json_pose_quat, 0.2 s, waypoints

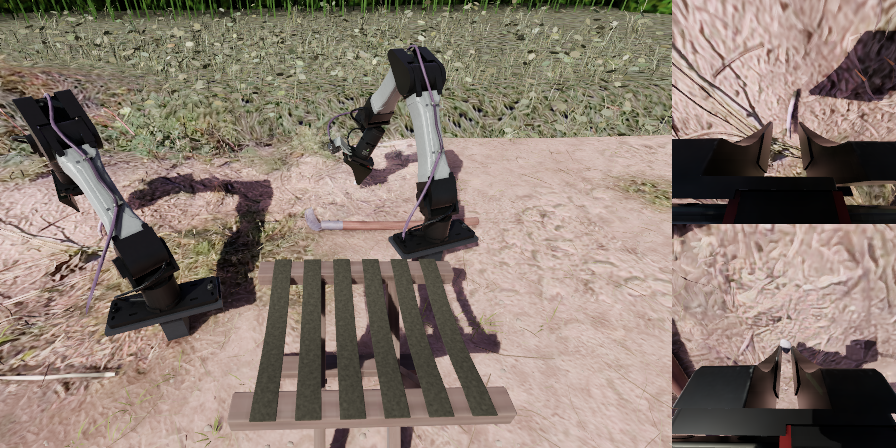R 407 -274 51, 18 41 -89, 96 -28 7, 15. L 494 557 78, 45 15 -88, 24 -97 -4, 40. Camera -545 139 623, 76 -27 -59, -33 -94 0
{"right": {"position": [0.407, -0.274, 0.051], "rotation": [0.110, -0.773, -0.591, -0.203], "gripper": 0.015}, "left": {"position": [0.494, 0.557, 0.078], "rotation": [0.049, -0.963, -0.112, -0.239], "gripper": 0.040}}

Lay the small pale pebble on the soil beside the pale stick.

{"right": {"position": [0.420, -0.273, 0.088], "rotation": [0.085, -0.761, -0.598, -0.236], "gripper": 0.000}, "left": {"position": [0.504, 0.561, 0.143], "rotation": [0.066, -0.948, -0.108, -0.292]}}
